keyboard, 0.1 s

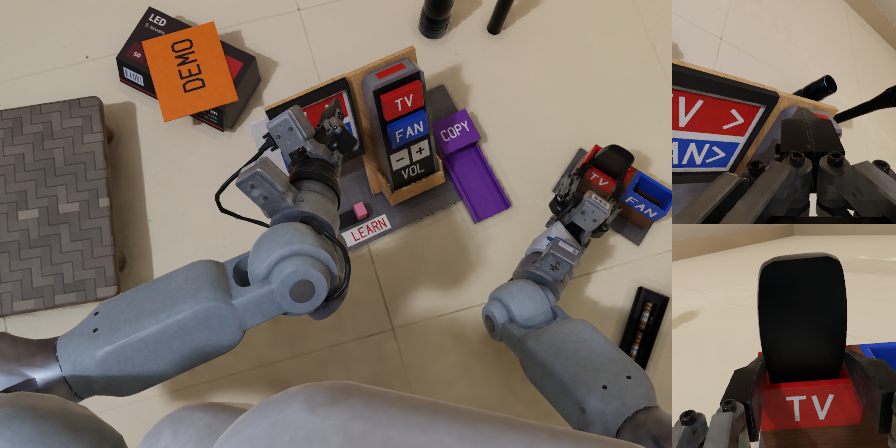R 428 1081 366, 57 19 80, 82 0 -58, 51. L 0 887 393, 15 50 85, 74 -64 24, 0. Camera 1190, 0 97 25, 100 0 0

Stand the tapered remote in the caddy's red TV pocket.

R> x42
